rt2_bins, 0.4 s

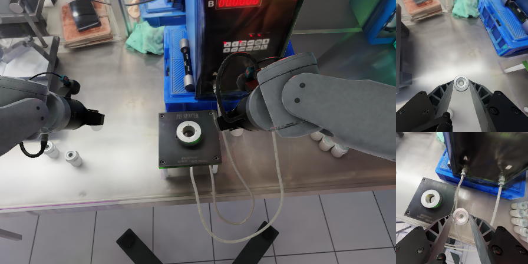R 427 -100 182, 41 12 -90, 30 -95 1, 30. L 499 256 100, 48 -12 -87, -25 -97 0, 30. Camera 102 7 715, 49 -3 -87, -5 -100 0

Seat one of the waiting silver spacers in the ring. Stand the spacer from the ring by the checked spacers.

0 135 172 128 126 131 139 218 128 128 128 128 128 128 218
